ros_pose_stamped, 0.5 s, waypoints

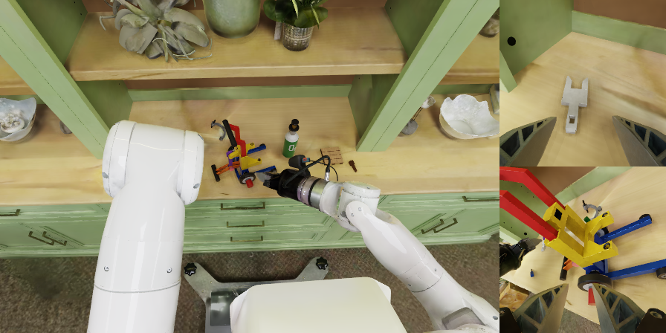R 458 1 95, 56 66 -50, 31 -73 -62, 28. L 581 328 45, 79 27 -55, 37 -92 7, 57. Camera 85 53 809, 50 -2 -87, -5 -100 0
right_pose: {position: {x: 0.4580, y: 0.0010, z: 0.0954}, orientation: {x: -0.865, y: -0.032, z: -0.340, w: 0.368}}
right_gripper: {position: 0.0277}
left_pose: {position: {x: 0.5806, y: 0.3277, z: 0.0454}, orientation: {x: -0.862, y: -0.185, z: -0.469, w: 0.058}}
left_gripper: {position: 0.0573}

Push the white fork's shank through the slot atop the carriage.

right_gripper: {position: 0.0275}
left_pose: {position: {x: 0.5997, y: 0.3488, z: 0.0284}, orientation: {x: -0.853, y: -0.147, z: -0.494, w: 0.081}}
left_gripper: {position: 0.0574}
